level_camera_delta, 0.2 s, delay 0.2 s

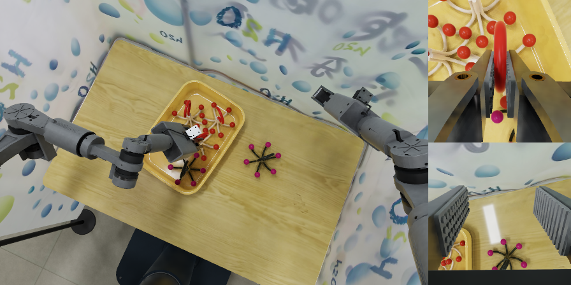R 271 616 191, 9 88 46, 81 20 -55, 53. L -51 828 147, 32 93 21, 53 1 -85, 8. Camera 969, 0 99 16, 100 0 0

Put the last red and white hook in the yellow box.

R502502498498500502502 L500508501499500500524
